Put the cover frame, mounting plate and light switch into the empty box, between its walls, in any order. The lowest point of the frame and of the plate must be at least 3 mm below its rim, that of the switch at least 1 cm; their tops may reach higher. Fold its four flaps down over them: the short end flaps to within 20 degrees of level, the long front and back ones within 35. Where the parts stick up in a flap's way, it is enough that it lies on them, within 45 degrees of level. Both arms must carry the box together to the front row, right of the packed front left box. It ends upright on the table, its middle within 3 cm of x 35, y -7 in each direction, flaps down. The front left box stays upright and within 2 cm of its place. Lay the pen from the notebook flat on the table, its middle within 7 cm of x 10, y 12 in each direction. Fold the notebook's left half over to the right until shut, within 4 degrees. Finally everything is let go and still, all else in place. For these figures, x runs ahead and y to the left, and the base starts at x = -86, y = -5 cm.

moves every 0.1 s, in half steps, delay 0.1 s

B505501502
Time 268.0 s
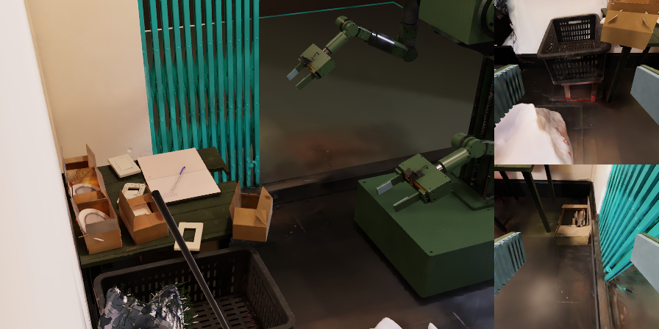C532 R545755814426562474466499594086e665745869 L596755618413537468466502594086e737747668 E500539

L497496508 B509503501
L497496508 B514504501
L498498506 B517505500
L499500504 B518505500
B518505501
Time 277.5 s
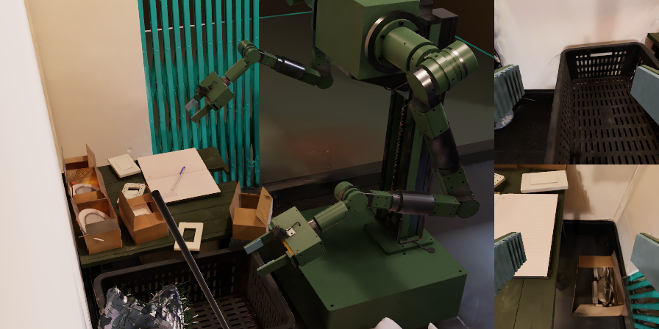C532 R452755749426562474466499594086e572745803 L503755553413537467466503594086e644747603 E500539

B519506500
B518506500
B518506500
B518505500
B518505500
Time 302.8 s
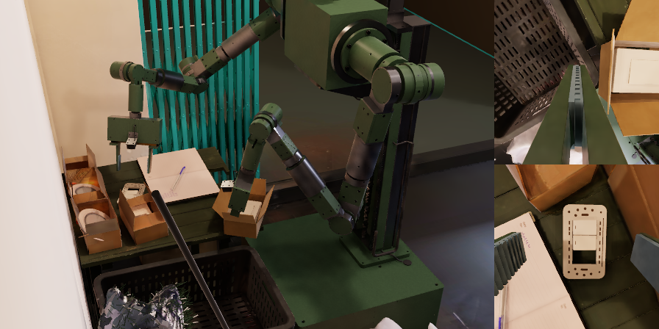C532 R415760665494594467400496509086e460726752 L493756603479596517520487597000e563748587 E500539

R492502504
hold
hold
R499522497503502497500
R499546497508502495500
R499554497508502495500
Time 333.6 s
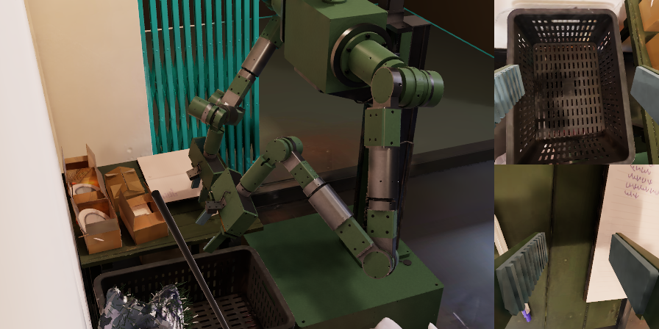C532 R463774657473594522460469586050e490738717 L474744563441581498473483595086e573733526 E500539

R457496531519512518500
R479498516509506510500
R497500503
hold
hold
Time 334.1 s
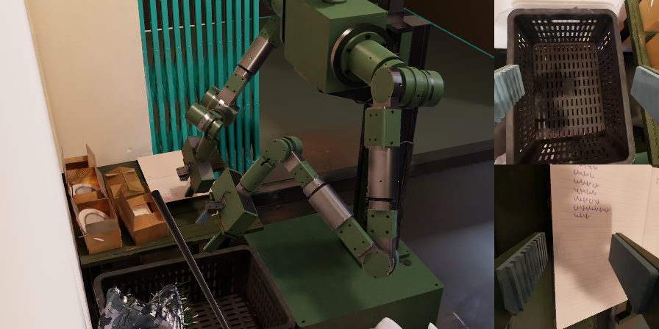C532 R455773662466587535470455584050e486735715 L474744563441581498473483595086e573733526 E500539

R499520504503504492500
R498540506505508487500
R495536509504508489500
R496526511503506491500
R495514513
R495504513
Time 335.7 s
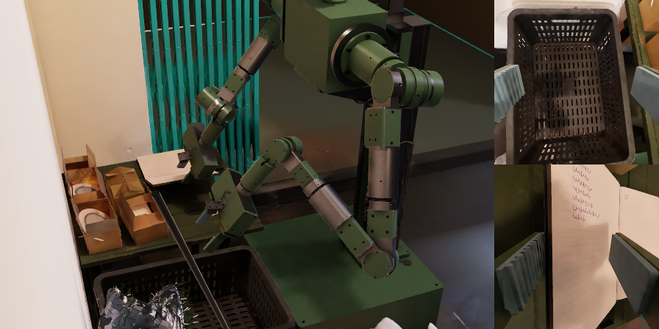C532 R452764669453584528471455584050e486739723 L474744563441581498473483595086e573733526 E500539

R484448543493496506500
R481448551492500499500e567534510
R482466560481502493480
R480476565472502490480
R478484566470500489494e532526552
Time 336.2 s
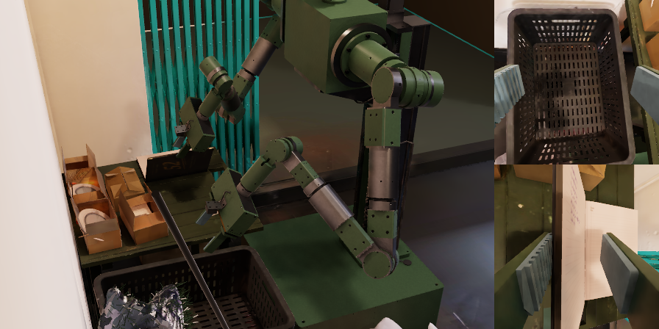C532 R448751682451585516469465588033e491744731 L474744563441581498473483595086e573733526 E500539

R478492564470500489500e547528545
R482502560468502488500
R482508555466500487500
R480520559468500482520
R480528565470502476520e535514538
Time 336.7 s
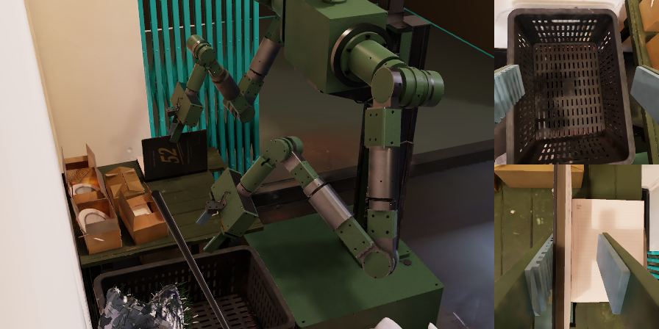C532 R442750698461592489466497594037e499749745 L474744563441581498473483595086e573733526 E500539

R480536565477500475506e522508534
R479542563486500475500
R481548551487498476520
R485554541487496476520
R491550531492498480506
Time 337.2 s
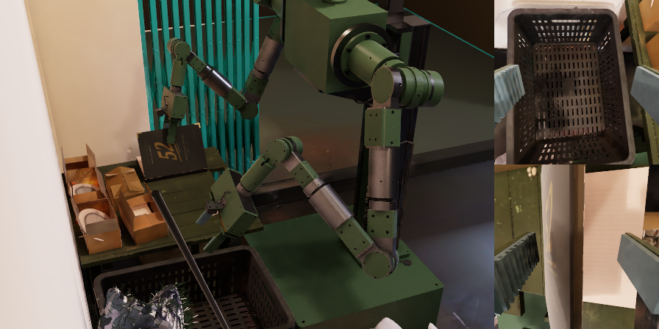C532 R437761713483594472467522592067e503751754 L474744563441581498473483595086e573733526 E500539

R492544523499498487500
R492544521502496490500e492500538
R493542519503498491500e494500538
R494532515
R498526510
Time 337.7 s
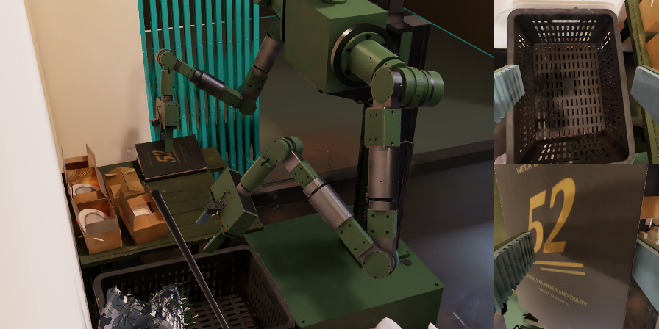C532 R434772720495596471469526591071e502751762 L474744563441581498473483595086e573733526 E500539

R498522510
R497520509
R494512515e498500527
R494504521e493498531
R494500523
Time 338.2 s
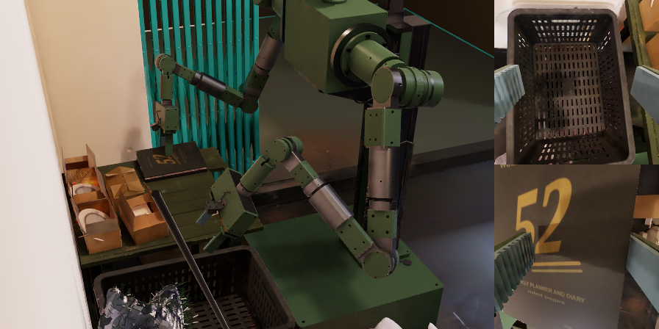C532 R433777722495596471468526591071e503751765 L474744563441581498473483595086e573733526 E500539

R492500521
R496502511
R499500504
hold
hold
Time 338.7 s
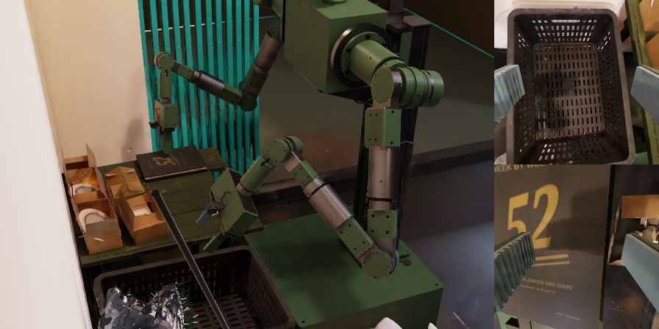C532 R432777725495596471469526591071e502750768 L474744563441581498473483595086e573733526 E500539

R500476500
R500452500
R499444497504500512500
R500446496508502524500
R505456493512504536500e521504529
R506462489517504547500e540508536
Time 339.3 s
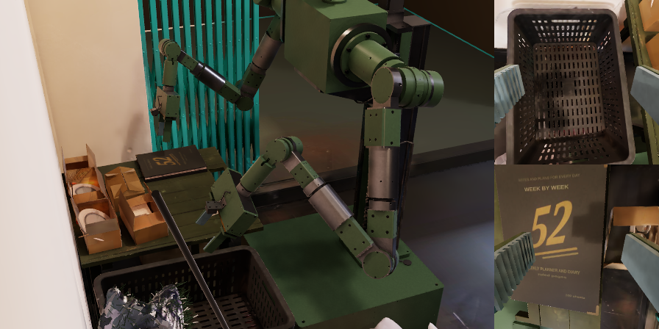C532 R432764725482595475467518593071e501750769 L474744563441581498473483595086e573733526 E500539

R521456484511498545500
R532444476502492541500
R534452478498490529500
R530464481496490518500
R517482489497494508500
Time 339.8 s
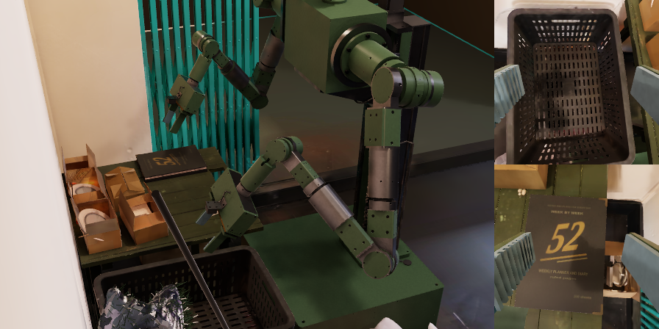C532 R439751720451584478460501592071e512752775 L474744563441581498473483595086e573733526 E500539

R504498500
hold
hold
hold
hold
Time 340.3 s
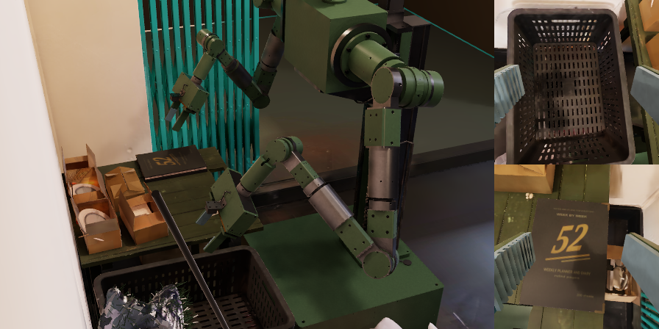C532 R440749719449583476459501591071e513752776 L474744563441581498473483595086e573733526 E500539

hold
hold
hold
hold
hold
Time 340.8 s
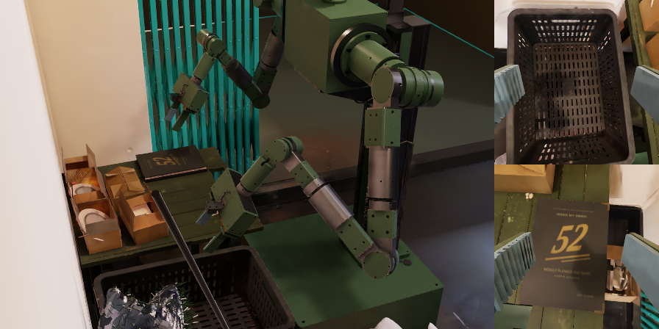C532 R440750719449583476459501591071e513752776 L474744563441581498473483595086e573733526 E500539

hold
hold
hold
hold
hold
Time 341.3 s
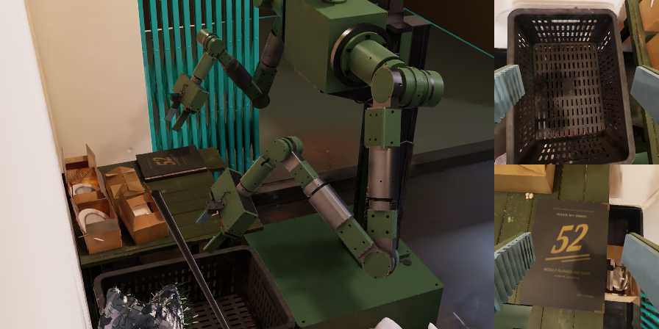C532 R440750719449583476459501591071e513752776 L474744563441581498473483595086e573733526 E500539

done
